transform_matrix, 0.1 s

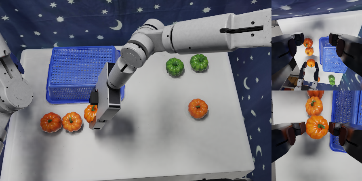R 384 166 89, 1 36 -93, 100 -3 0, 79. L 480 439 196, -13 -5 -99, 98 -14 -12, 101. Camera 66 21 1018, 40 -3 -92, -7 -100 0
right matrix: 0.029 1.000 0.010 0.384 0.932 -0.030 0.360 0.166 0.360 -0.001 -0.933 0.089; gripper: 0.079
left matrix: 0.130 0.983 -0.131 0.480 0.989 -0.137 -0.047 0.439 -0.064 -0.124 -0.990 0.196; gripper: 0.101

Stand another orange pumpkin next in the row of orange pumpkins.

right matrix: 0.030 1.000 0.008 0.381 0.929 -0.031 0.368 0.168 0.368 -0.004 -0.930 0.048; gripper: 0.078
left matrix: 0.124 0.983 -0.132 0.480 0.990 -0.131 -0.051 0.438 -0.067 -0.124 -0.990 0.194
